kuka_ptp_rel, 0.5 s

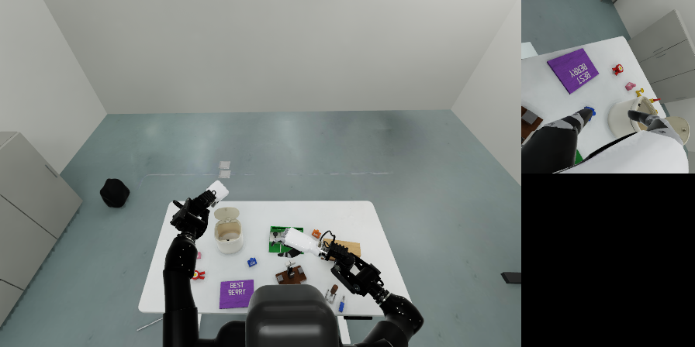R joints 40 -33 45 92 -106 3 28, 382 -22 190, -16 83 -53, 51 53 68, 41, tips -25 130 203, -32 186 213, -39 127 163, -60 130 156, -81 134 150. L joints -99 16 52 -27 70 -4 -25, 637 233 192, 13 13 -98, 81 -59 3, 0, tips 29 123 188, 30 160 196, 37 127 148, 58 132 141, 79 136 135. Camera -72 22 1126, 69 1 -73, -2 -100 -3

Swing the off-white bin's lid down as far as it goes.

R: GRIP(45.6)
L: PTP_REL {A1 0.86, A2 -0.22, A3 -0.05, A4 -0.10, A5 -0.07, A6 0.67, A7 0.77}
